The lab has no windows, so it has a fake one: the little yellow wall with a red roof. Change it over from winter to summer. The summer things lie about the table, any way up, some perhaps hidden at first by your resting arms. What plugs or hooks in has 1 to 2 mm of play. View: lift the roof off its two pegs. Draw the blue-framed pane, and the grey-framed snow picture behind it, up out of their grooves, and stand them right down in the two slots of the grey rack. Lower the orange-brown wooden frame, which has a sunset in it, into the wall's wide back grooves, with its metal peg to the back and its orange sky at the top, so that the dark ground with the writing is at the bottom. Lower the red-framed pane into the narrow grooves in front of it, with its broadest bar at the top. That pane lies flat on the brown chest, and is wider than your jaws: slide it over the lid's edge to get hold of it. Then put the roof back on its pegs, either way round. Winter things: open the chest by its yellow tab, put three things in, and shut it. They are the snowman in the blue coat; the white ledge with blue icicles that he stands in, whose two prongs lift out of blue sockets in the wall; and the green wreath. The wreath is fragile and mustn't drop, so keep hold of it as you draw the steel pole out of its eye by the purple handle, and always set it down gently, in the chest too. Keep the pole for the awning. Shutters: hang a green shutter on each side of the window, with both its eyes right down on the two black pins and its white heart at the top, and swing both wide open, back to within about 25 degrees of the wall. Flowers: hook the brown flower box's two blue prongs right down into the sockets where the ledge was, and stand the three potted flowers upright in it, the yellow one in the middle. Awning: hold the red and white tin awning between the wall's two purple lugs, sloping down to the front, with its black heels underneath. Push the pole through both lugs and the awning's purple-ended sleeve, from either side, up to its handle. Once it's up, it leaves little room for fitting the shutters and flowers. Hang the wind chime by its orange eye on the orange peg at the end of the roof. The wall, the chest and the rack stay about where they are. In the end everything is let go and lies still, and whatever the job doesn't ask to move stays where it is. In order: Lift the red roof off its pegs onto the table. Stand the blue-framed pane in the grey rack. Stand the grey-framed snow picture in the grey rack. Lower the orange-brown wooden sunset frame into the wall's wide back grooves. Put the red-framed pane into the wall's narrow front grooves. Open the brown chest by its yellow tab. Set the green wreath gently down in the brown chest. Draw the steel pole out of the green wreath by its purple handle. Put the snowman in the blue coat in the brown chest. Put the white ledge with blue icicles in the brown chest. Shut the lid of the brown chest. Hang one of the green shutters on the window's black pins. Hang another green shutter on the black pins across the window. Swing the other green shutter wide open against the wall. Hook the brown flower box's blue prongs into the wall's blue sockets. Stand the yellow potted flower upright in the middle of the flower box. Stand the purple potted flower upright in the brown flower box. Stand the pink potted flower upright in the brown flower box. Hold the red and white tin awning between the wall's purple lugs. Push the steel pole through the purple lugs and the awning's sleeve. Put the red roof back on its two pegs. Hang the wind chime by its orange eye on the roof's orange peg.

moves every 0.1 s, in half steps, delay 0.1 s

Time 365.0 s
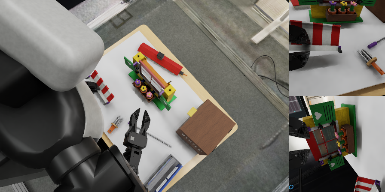C576 R498733295519531593409470528032e511656182 L445768326568573508433565465014e356658354

R476502503496490466500 L528500502525514481490
R479504503495492468500 L527502503525514481490
R478504504495492468500 L528500504528514480490
R474502507496490466500 L529500503528512480490
